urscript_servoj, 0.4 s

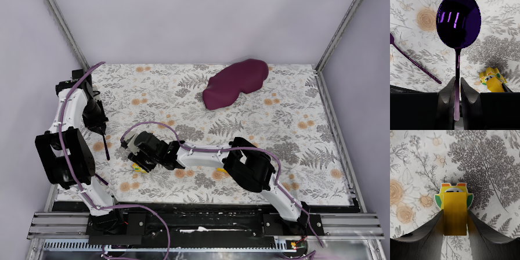R joints 67 132 97 -8 0 1, 226 239 50, 28 68 -67, 92 -39 -2, 26. L joints 12 100 84 -65 -1 -8, 313 380 137, 15 6 -99, 35 -94 0, 5. Camera -175 25 969, 51 1 -86, 0 -100 -1
servoj([1.1671, 2.3118, 1.7004, -0.1360, -0.0080, 0.0106]) # right
rq_move(176) # right
servoj([0.2165, 1.7432, 1.4623, -1.1352, -0.0228, -0.1341]) # left
rq_move(239) # left

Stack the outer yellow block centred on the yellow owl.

servoj([1.1709, 2.3123, 1.6969, -0.1084, -0.0054, 0.0001]) # right
rq_move(255) # right
rq_move(255) # left
